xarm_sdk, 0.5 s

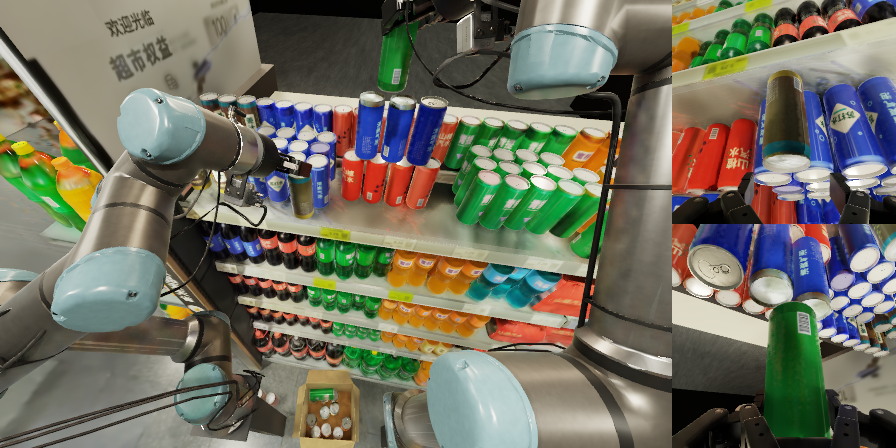R 476 -65 406, 77 40 -50, -46 89 0, 57. L 383 135 170, 72 -26 -64, 35 94 1, 73. Camera -79 5 502, 67 4 -75, 8 -100 2
right.set_servo_cartesian([476.5, -65.1, 406.5, 179.5, 60.1, -152.8])
right.set_gripper_position(557)
left.set_servo_cartesian([382.7, 134.6, 169.6, 179.5, 49.9, 159.3])
left.set_gripper_position(705)

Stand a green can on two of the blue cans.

right.set_servo_cartesian([480.9, -62.5, 389.7, 179.4, 60.1, -152.7])
right.set_gripper_position(166)
left.set_servo_cartesian([382.6, 134.5, 169.4, 179.4, 49.9, 159.2])
left.set_gripper_position(709)
